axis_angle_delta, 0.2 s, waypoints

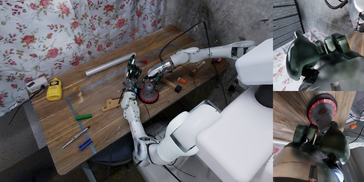R 446 -3 98, -38 59 -72, -84 -54 -1, 57, tips 37 -124 246, 39 -197 247, 37 -138 147, 59 -137 142, 72 -143 123. L 575 30 277, 7 -55 83, 72 -55 -42, 75, tips -42 130 233, -40 219 230, -9 153 138, 12 156 132, 27 165 118. Camera -57 482 1002, 47 -35 -81, -59 -80 0

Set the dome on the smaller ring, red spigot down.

right position: 0.0 0.0 0.0; rotation: 0.78 -0.14 0.61 0.1; gripper: 1.3; thumb: 0.0 0.0 0.0; index: 0.0 0.0 0.0
left position: 0.0 0.0 0.0; gripper: 7.8; thumb: 0.0 0.0 0.0; index: 0.0 -0.1 0.0; ring: 0.0 0.0 0.0
